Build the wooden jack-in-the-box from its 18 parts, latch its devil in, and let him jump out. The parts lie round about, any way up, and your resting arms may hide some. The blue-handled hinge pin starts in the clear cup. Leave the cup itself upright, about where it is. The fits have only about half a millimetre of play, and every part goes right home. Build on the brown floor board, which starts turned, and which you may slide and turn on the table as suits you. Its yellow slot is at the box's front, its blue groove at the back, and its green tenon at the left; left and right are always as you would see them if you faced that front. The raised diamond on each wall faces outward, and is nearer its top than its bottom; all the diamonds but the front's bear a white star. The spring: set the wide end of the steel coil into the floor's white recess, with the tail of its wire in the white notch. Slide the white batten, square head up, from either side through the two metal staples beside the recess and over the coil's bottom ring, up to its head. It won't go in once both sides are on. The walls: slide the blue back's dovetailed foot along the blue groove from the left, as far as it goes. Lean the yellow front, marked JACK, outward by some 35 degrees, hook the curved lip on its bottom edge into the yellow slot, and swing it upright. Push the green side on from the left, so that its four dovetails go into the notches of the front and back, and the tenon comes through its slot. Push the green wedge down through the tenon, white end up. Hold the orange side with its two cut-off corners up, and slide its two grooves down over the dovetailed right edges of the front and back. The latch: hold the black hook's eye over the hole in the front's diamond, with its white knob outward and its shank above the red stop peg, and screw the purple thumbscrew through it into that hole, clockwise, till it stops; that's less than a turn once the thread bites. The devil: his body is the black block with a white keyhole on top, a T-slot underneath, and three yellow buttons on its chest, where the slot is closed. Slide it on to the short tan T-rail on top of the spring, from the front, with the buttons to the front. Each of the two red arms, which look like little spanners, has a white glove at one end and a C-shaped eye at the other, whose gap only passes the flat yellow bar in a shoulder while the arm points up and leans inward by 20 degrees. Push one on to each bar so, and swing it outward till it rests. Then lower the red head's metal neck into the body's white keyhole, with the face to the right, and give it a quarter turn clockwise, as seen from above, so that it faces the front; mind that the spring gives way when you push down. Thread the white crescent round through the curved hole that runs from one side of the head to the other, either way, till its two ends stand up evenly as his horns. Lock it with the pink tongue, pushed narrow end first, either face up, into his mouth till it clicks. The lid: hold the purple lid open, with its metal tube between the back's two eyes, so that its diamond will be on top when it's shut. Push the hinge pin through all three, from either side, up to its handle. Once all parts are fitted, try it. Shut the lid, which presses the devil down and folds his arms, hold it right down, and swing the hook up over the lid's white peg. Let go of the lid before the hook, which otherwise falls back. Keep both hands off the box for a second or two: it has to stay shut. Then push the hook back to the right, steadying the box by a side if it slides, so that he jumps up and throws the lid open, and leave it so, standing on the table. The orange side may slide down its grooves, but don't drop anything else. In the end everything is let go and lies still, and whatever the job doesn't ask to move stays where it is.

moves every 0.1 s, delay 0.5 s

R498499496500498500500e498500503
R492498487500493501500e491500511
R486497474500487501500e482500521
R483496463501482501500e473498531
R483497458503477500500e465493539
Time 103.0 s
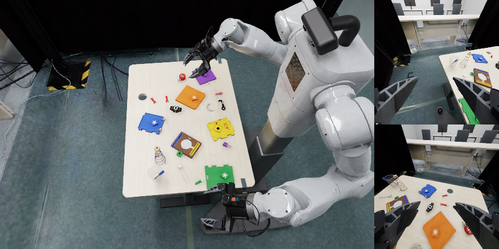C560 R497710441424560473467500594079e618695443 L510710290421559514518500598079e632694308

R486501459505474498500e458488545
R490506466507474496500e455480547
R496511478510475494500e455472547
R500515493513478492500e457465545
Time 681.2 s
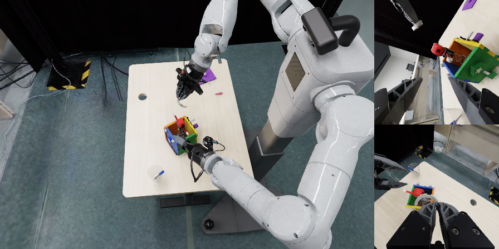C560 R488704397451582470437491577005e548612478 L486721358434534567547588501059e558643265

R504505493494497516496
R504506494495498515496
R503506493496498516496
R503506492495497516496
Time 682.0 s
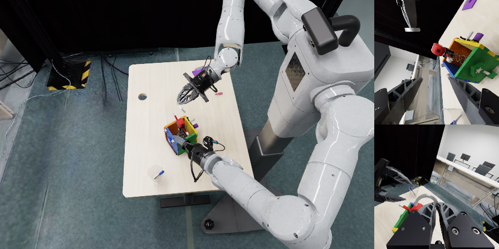C560 R487702390422539452440471574005e547625480 L486721358434534567547588501059e558643265

R502515488497499508496
R502512490498499506496
R501509492498500505496e503524497
R500507493499500503496e508521502
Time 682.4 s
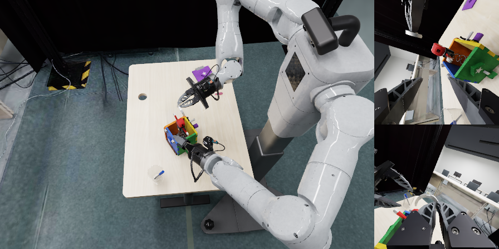C560 R487703386416514448447461575005e539634474 L486721358434534567547588501059e558643265

R499507499
R499505501
R500504500
R500504499e508510505
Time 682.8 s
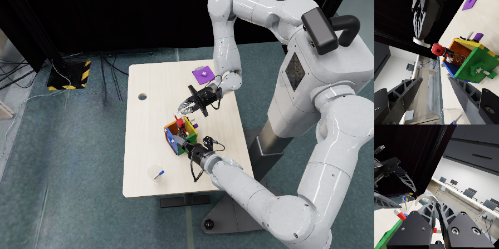C560 R488707382416502447451457576005e535645467 L486721358434534567547588501059e558643265

R500504499e509512506
R499505503
R499502501
hold
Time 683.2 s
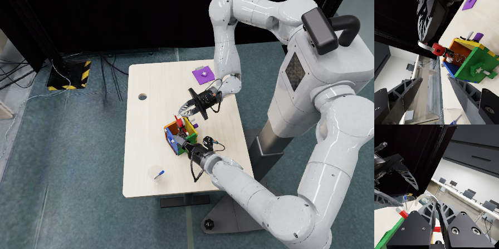C560 R488710381415501447452456576005e537650467 L486721358434534567547588501059e558643265

hold
hold
Re510508508
Re521515515
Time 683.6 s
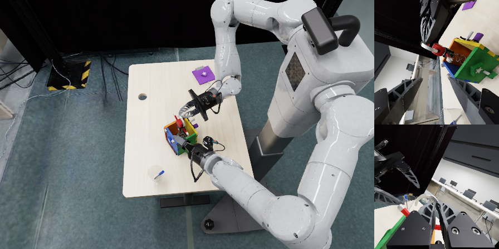C560 R488712381415501447452456576005e539653469 L486721358434534567547588501059e558643265

R499501503e528519517
R500502504e529520515
R500502504e530520513
R500502504e531520511
R500502504e532520509
R500502504e532520507
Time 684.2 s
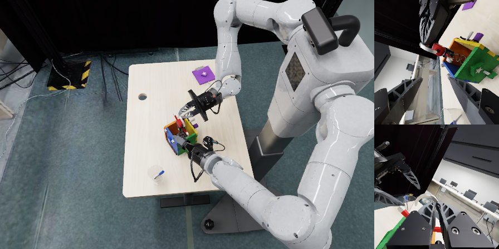C560 R488711380416500446451456575005e544656472 L486721358434534567547588501059e558643265

R500503504e533520504
R500503504e533520502
R501503504e533520500
R501502502e533520497
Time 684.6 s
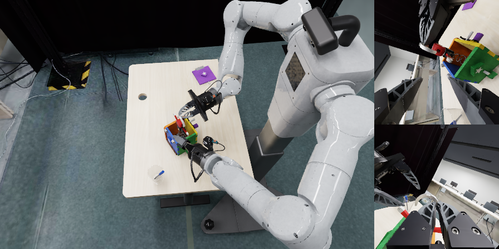C560 R487711380416500446451456575005e556664477 L486721358434534567547588501059e558643265

R501502502e533519495
R501502502e528516494
R501502503
R500501502
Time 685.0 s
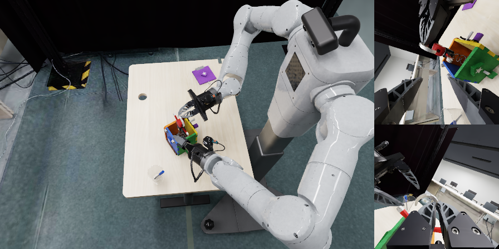C560 R487711380416500446452455575005e568672479 L486721358434534567547588501059e558643265

hold
hold
hold
hold
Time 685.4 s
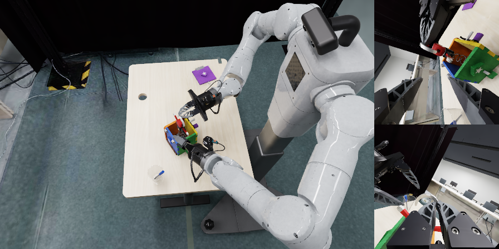C560 R487712381416500446452456576005e579678477 L486721358434534567547588501059e558643265

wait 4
R501500501502501502496
R501500502504501503496
R501501502505501503496
R501502502506502503496
R501502501504501502496
R502501499
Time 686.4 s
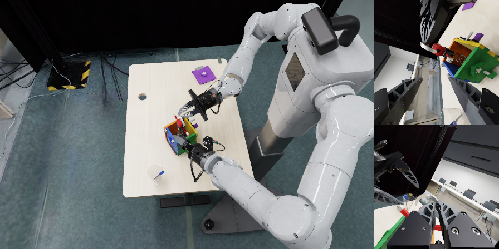C560 R487712381415500447453455576005e580678477 L486721358434534567547588501059e558643265

hold
hold
hold
hold
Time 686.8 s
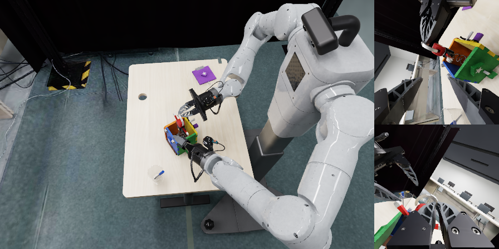C560 R487712382414500449457448574005e580679477 L486721358434534567547588501059e558643265

hold
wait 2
R499500502
R499500503502501500496
R499500503504501501496
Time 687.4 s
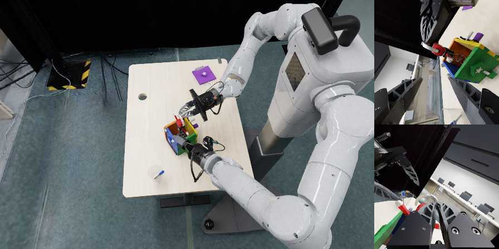C560 R488712382414500449456448573005e580679477 L486721358434534567547588501059e558643265

R499499502505500502496
R499499502505500502496
R499499500504500502496
hold
R498500500502500501496
R499500499505500503496
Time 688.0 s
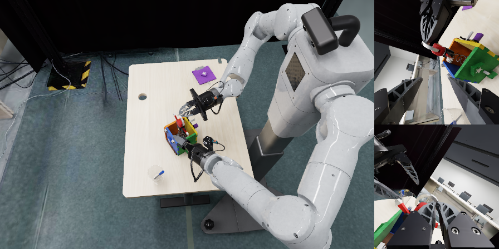C560 R488712382414501449457445572005e580678477 L486721358434534567547588501059e558643265

R500500498507500504496
R501500498507501504496
R502498498508501505496
R502498497508500505496
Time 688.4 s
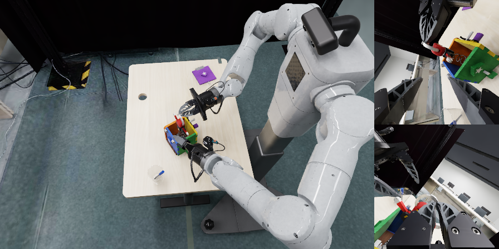C560 R487712383414501449459440569005e580678477 L486721358434534567547588501059e558643265

R501498498509500505496
R500498498510500506496
R501498498509500506496
R500500499505500503496
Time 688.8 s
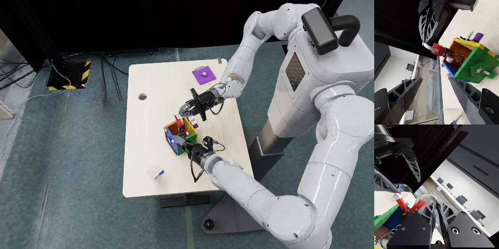C560 R487711382413501450463431563005e579678477 L486721358434534567547588501059e558643265

hold
hold
hold
hold
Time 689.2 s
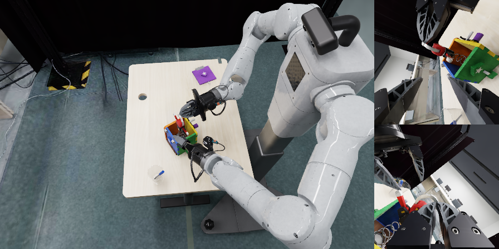C560 R488710381413500450469421553005e578678477 L486721358434534567547588501059e558643265

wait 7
R501499499507500504496
R502498498513500508496
R503497497515500509496
R502497497515500509496
R502497497515499509496
R502498497515500509496
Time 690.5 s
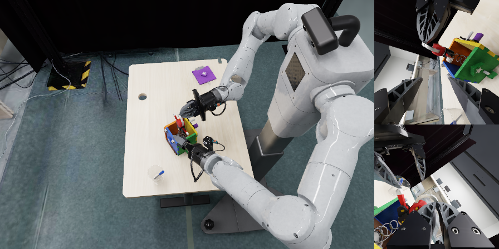C560 R488711381413500450472417549005e578678477 L486721358434534567547588501059e558643265

R502498498515500509496
R503498496515500509496
R502498496515500509496
R502499496515500509496
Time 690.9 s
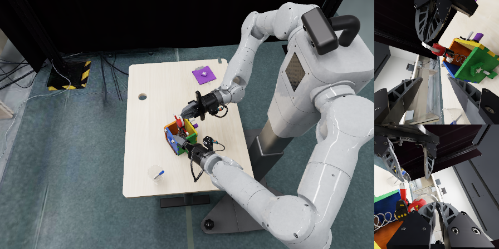C560 R489710380413500450483406529005e576678477 L486721358434534567547588501059e558643265

R502499496515500509496
R502500496515500509496
R502500496515499509496
R502500496515499509496
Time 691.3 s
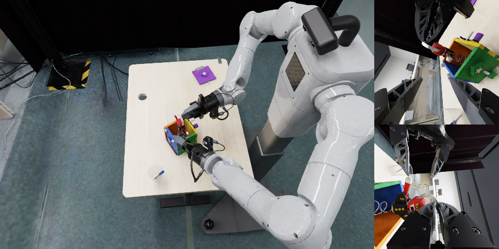C560 R490709379413500451497400506005e574677477 L486721358434534567547588501059e558643265

R501501497516500509496
R501501498516500509496e500502498
R502501497515500509496e503504498
R501502498514501509496
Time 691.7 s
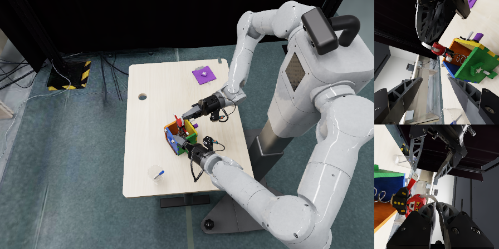C560 R491709378413499450510402484005e570676476 L486721358434534567547588501059e558643265

R501501498508500505496
hold
hold
hold
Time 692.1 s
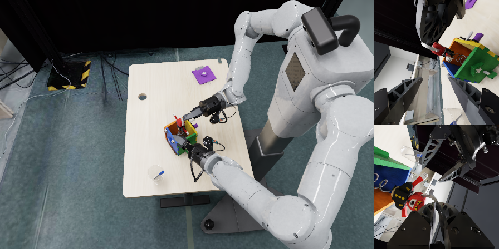C560 R491709376414499450523411461005e568676476 L486721358434534567547588501059e558643265

hold
hold
hold
hold
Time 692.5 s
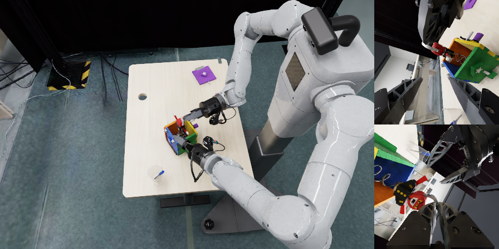C560 R492710376413499450528416453005e567676475 L486721358434534567547588501059e558643265

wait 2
R500501500507500504496
R501503499514499508496
R502503499516499509496
R500504500516500509496e507505499
R500505500516501509496e510508498
R500506501516502509496
R499505501509501505496
R498504502
R499503502
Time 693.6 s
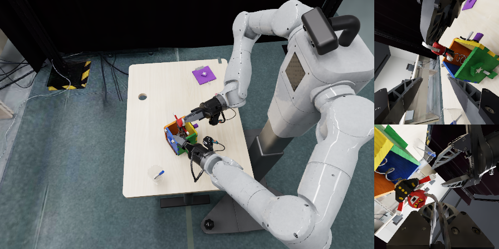C560 R493710374415499448538431439005e566675475 L486721358434534567547588501059e558643265

R499503501
R499503501
R499502502
R499502502
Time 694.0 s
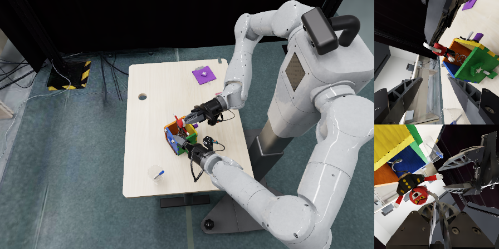C560 R493711374414499448544446428005e568677474 L486721358434534567547588501059e558643265

R499502502
R499502502
R499502502
R499502502
R499502501
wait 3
R500501501500500500514
R500501501500500500508
R501500500500500500505
R501499499
R501498498
R502498498
R502498498
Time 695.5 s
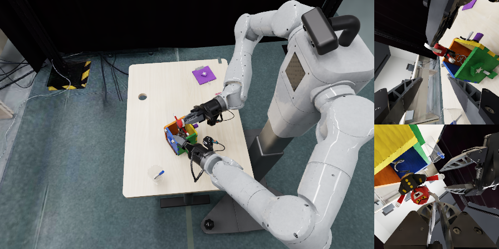C560 R493712374414499449543446428011e568677474 L486721358434534567547588501059e558643265

R501498498
R501498498
R501498498
R502498498
R502498498
R501498498
R501499498
R501499498
R501499499
R501499498
R501499498
R501499499
R501499499
R501499498
R501499498
R501499499
R501499499
R501499498
R501499498
R501499499
R501499499
R501499498
R501499498
R501499499
R504498501 L500493501501499498460
R506497504 L501485501502499496460
R510493510 L501473502505498493474
R513489515 L502467503507497489493
R512488515e515488515 L503472506508496487500
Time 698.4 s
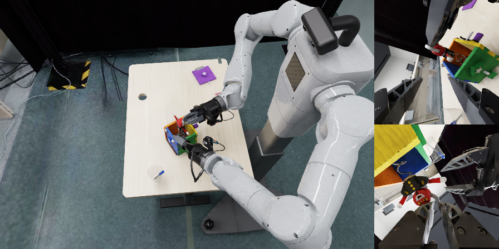C560 R492712375414499449543446428014e568677474 L486721358434534567547588501059e558643265

R509488512e514490512 L503480508508496486500
R504492507 L505491508508496485500
R502496502 L505494508508496485500
R501498499 L506497508508495484500
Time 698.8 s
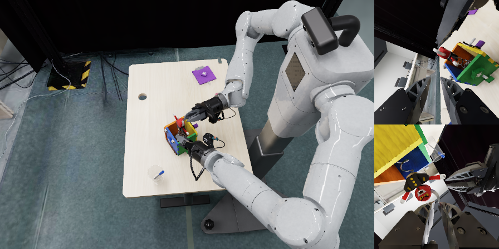C560 R495710378414499449543446428014e570675477 L487715359436538567556583506021e561640263

R500498499 L505496507508495484500
R500498499 L505497507508495485500
R500498499e507504499 L505497507507494485500
R500498499e508504499 L506499508507494484500
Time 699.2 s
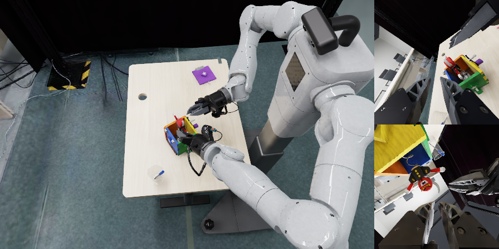C560 R498707382414499449543446428014e573671481 L489709361441544568572567519020e563637261

L507498509507495484500
R501498498 L506499508506494484500
R500498498 L506498508506494484500
R500498498 L505498508506494485500
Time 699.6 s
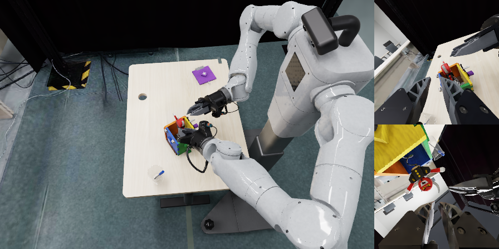C560 R498707382414499449543446428014e574672481 L492709364447549569583545532020e563636261

R500498498 L503498507505494487500
R500498498 L500500506503496491500
R500498499e507504499 L498501505502498496500
Re508504499 L498503504501499497500
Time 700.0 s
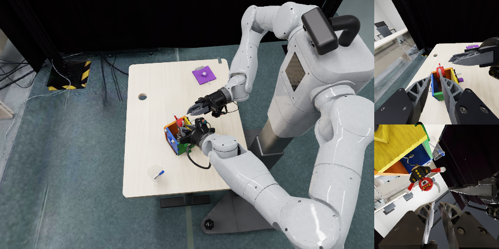C560 R498707382414500449543446428014e576672481 L494709367453555569588520544020e562636261

L499503503
L498502503
R501499499 L498503504
R501499499 L498502503
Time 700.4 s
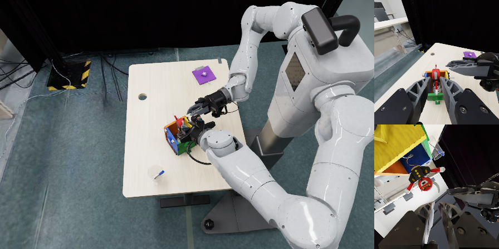C560 R498707382414499449543446428014e576672481 L495708370457558569586503550020e560636263

hold
hold
hold
hold
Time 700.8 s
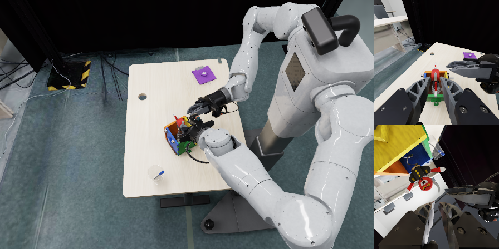C560 R498707382414499449543446428014e578673481 L495709371458559569586501551020e559637264

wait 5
L498505503502499501500
L496509506505498502500
L497510505503499501500
L499508504
L498504504
L498504504
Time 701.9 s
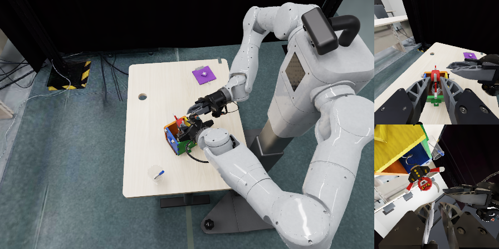C560 R498707382414499449543446428014e578673481 L494710372458558570586501551020e558638264

L498502502500500500480
L499501501500500500480
L500500500500500500492
L500500500500500500494
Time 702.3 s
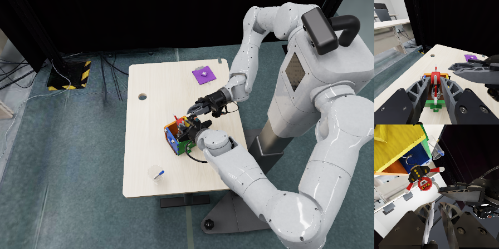C560 R498707382414499449543446428014e578673481 L493713374456555571585500553020e556640266

L500500500500500500494
L500500500500500500494
L500499501499500499494
L499499501
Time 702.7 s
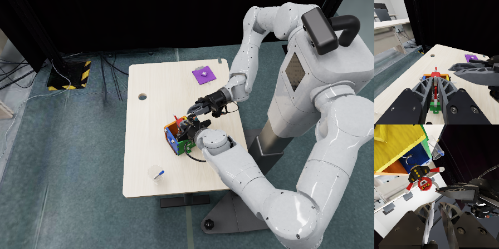C560 R498707382414499449543446428014e578673481 L492713375456555571585500552007e555640267

L499499501503500503494
L500500499508500506494
L501503498512500507494
L501503498513500507494
L501503498512500507494
L501503498512499507494
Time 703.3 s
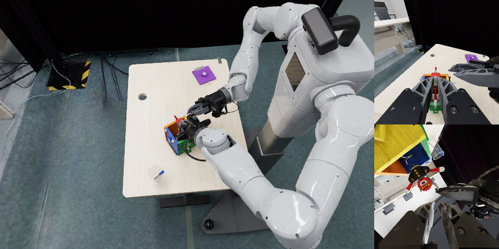C560 R498707382414499449543446428014e578673481 L492713375456555571585500553007e555641267

L501503498512499507494
L501504499512500508494
L501504500513501508494
L501504500513500508494
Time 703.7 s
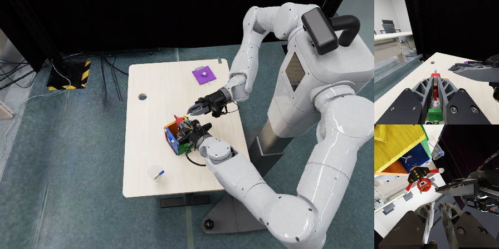C560 R498707382414499449543446428014e578673481 L492714375451538579585500552007e558646266

L500504499512500508494
L501505499512500507494
L500503499507500504494
L500502500
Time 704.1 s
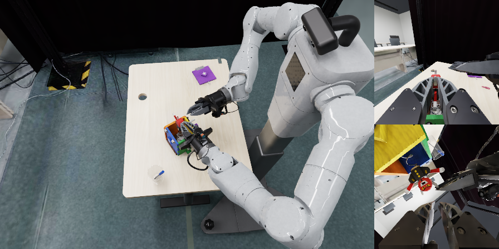C560 R498707382414499449543446428014e578673481 L492715374448517584585500553007e559653267

hold
hold
hold
L501500501500500500514
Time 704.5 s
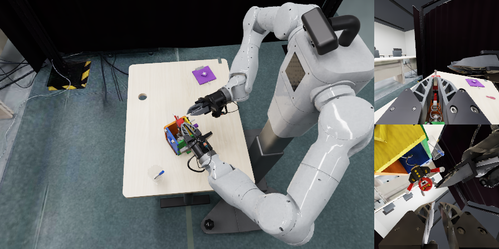C560 R498707382414499449543446428014e578673481 L492716374447497585585500553007e558661271

L501500500500500500512
L501500501500500500509
hold
hold
hold
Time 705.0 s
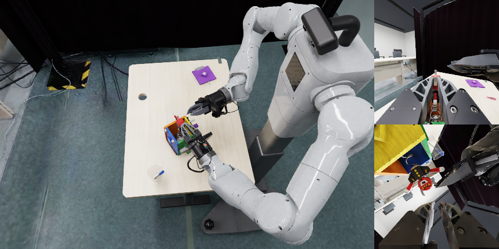C560 R498707382414499449543446428014e578673481 L492716374447496585585500553007e558662272

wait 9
R504504505502501498517 L502500496
R508508511504501496517 L504500492
R514515519507500494510 L507501488
R518520525509501492500 L509502486
R518520525509501492500 L508502487e516503490
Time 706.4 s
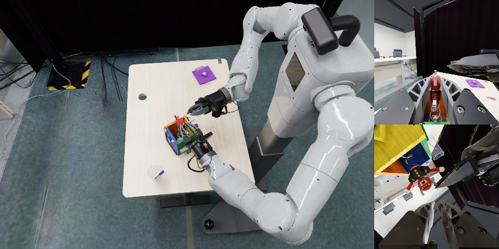C560 R498707382414499449543446428014e578673481 L493716374447496585585500553017e558662272

R519519524509500492500 L506501490e516504492
R519521527509501491500 L503500492
R521522528509501491500 L503500493
R515515519507500494500 L502500495
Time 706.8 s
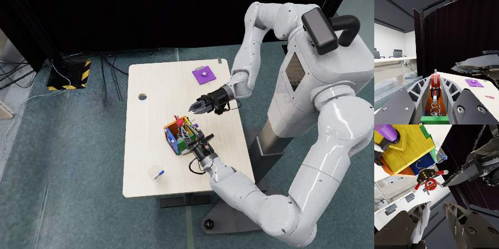C560 R501710387414507450540448424030e579668484 L494716371447496585585500553017e560661270

R514515519507500494500 L501500498
R517518524508501492500 Le508505498
R521522528510501491500 Le509506498
R515515519506500494500 L500500498
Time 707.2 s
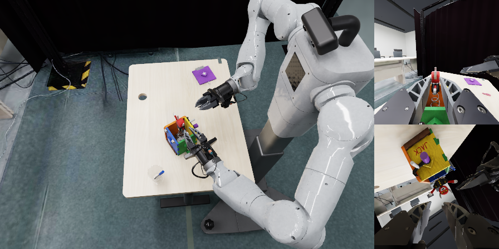C560 R508717397414522453533454418030e581659489 L497716368447496585585500553017e564662268

R514515519506500494500
R517518524508501492500
R521521529510501491500
R515514520507500494500
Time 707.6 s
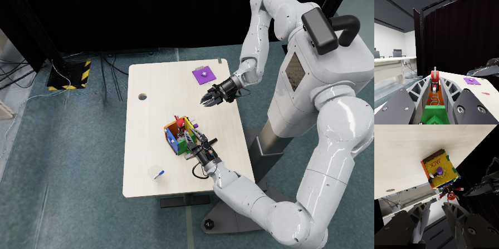C560 R514723406417534457528460413030e583652492 L497716367447496585585500553017e566662267

R515515520507500494500 Le507505499
R518518524508500492500 Le508505499
R521521529509500491500
R514513520506500494500
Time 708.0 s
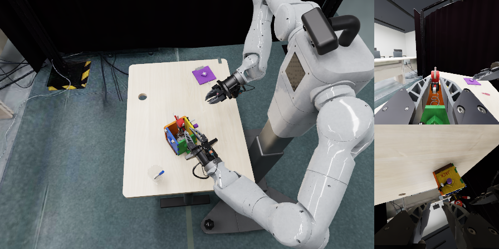C560 R520730414420546461524466409030e583645494 L497716367447496585585500553017e567663267

R515514520507500493500
R518518524508500492500
R521520529509500491500
R515514521507500494500
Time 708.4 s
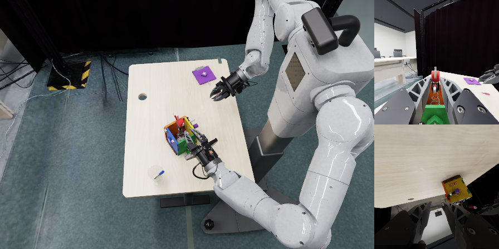C560 R527736422425557466522473406030e583640494 L497716367447496585585500553017e569664266

R514513521507500494500 Le507505499
R518517525508500492500 Le507505499
R521520531509500491500
R514514521506500494500
